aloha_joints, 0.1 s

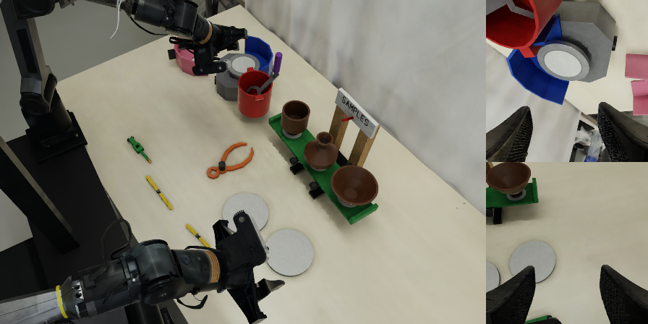R joints -5 37 -22 -4 32 7, 212 -335 216, 73 -13 -67, -18 -98 0, 56. L joints -28 104 -76 42 50 73, 433 198 194, 58 29 -76, -73 60 -32, 57. Camera 48 -518 870, 30 48 -82, 85 -52 1
[-0.481, 1.812, -1.329, 0.732, 0.873, 1.281, 0.57, -0.086, 0.642, -0.391, -0.069, 0.556, 0.119, 0.56]

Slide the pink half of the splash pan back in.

[-0.370, 1.794, -1.305, 0.586, 0.859, 1.253, 0.53, -0.086, 0.642, -0.391, -0.069, 0.556, 0.119, 0.57]
